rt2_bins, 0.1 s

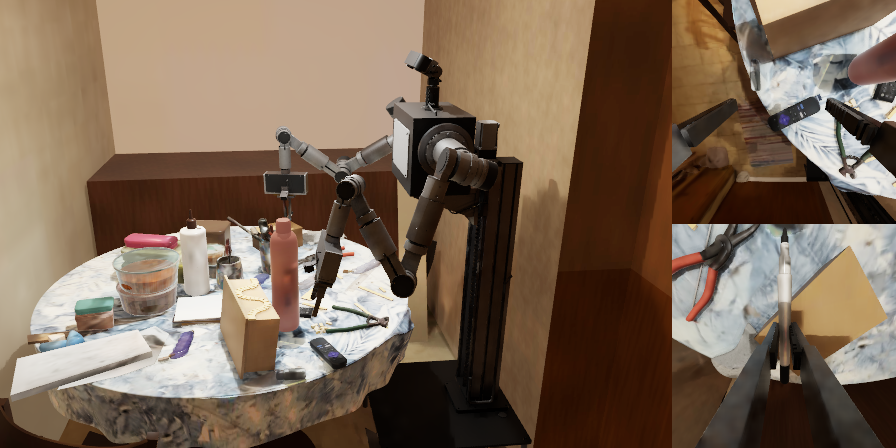R 432 -399 132, -2 1 -100, 97 -26 -2, 10. L 387 407 177, 27 2 -96, -3 -100 -3, 92. Camera 477 1775 892, -10 -93 -34, -99 11 0

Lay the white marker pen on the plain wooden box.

0 139 116 123 128 129 141 255 128 128 128 128 128 128 0
